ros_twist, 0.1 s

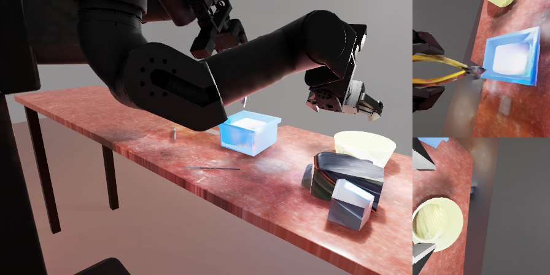R 465 -333 129, 79 20 -58, 24 -97 -1, 107. L 424 -35 214, 62 3 -79, -27 95 -18, 54. Camera -224 -650 337, 60 71 -37, 76 -65 0

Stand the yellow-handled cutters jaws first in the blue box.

right_twist: {linear: {x: 0.000, y: 0.000, z: 0.000}, angular: {x: 0.00, y: 0.00, z: 0.00}}
right_gripper: {position: 0.107}
left_twist: {linear: {x: 0.009, y: -0.034, z: -0.004}, angular: {x: 0.16, y: -0.11, z: -0.12}}
left_gripper: {position: 0.013}
